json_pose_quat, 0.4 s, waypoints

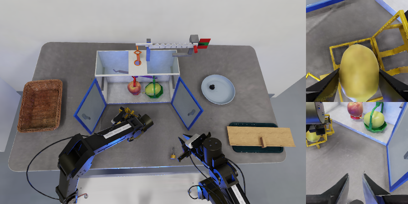R 214 -192 182, 66 46 -59, 57 -82 0, 19. L 312 74 52, 42 34 -84, 71 -70 7, 51. Camera 7 -18 1002, 42 -6 -91, -3 -100 5
{"right": {"position": [0.214, -0.192, 0.182], "rotation": [0.137, -0.851, -0.265, -0.433], "gripper": 0.019}, "left": {"position": [0.312, 0.074, 0.052], "rotation": [0.078, -0.881, -0.379, -0.272], "gripper": 0.051}}

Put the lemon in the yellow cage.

{"right": {"rotation": [0.136, -0.850, -0.265, -0.433]}, "left": {"gripper": 0.064}}
